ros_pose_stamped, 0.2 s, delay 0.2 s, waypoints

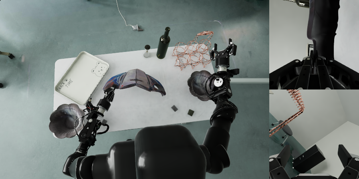R 620 -518 289, 97 -19 14, -22 -53 82, 87. L 431 162 155, 87 -47 -16, -21 -5 -98, 7. Camera 74 49 1166, 31 -1 -95, -8 -100 -1
right_pose: {position: {x: 0.6204, y: -0.5175, z: 0.2890}, orientation: {x: 0.606, y: 0.251, z: 0.630, w: 0.417}}
right_gripper: {position: 0.0874}
left_pose: {position: {x: 0.4308, y: 0.1625, z: 0.1546}, orientation: {x: -0.435, y: 0.626, z: -0.578, w: 0.292}}
left_gripper: {position: 0.0067}

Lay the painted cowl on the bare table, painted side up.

left_pose: {position: {x: 0.4289, y: 0.1376, z: 0.1296}, orientation: {x: -0.411, y: 0.645, z: -0.588, w: 0.263}}
left_gripper: {position: 0.0000}
